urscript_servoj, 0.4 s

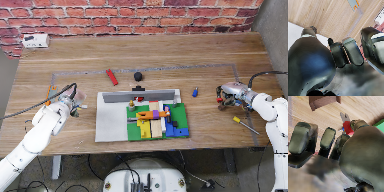R joints -64 -43 20 -106 -29 16 49, 504 -357 136, 3 48 -88, -100 0 -3, 8, tips 44 -151 235, 44 -167 234, 32 -140 150, 53 -143 142, 67 -149 120. L joints 68 70 -6 -141 42 14 -59, 460 286 204, 4 19 -98, 99 -12 2, 39, tips -9 142 239, -8 191 237, 4 149 142, 22 154 132, 41 162 118. Camera 0 22 1123, 48 -2 -88, -5 -100 0
servoj([-1.1164, -0.7422, 0.3407, -1.8459, -0.5113, 0.2879, 0.8606]) # right
rq_move(233) # right
set_thumb([0.044, -0.151, 0.235]) # right
set_index([0.044, -0.167, 0.234]) # right
set_middle([0.032, -0.140, 0.150]) # right
set_ring([0.053, -0.143, 0.142]) # right
set_little([0.067, -0.149, 0.120]) # right
servoj([1.1905, 1.2151, -0.1110, -2.4567, 0.7385, 0.2453, -1.0265]) # left
rq_move(153) # left
set_thumb([-0.009, 0.142, 0.239]) # left
set_index([-0.008, 0.191, 0.237]) # left
set_middle([0.004, 0.149, 0.142]) # left
set_ring([0.022, 0.154, 0.132]) # left
set_little([0.041, 0.162, 0.118]) # left

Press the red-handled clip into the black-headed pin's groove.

servoj([-1.1330, -0.6626, 0.3107, -1.9214, -0.4742, 0.2173, 0.8603]) # right
rq_move(255) # right
rq_move(146) # left
set_index([-0.007, 0.190, 0.237]) # left
set_ring([0.022, 0.153, 0.132]) # left
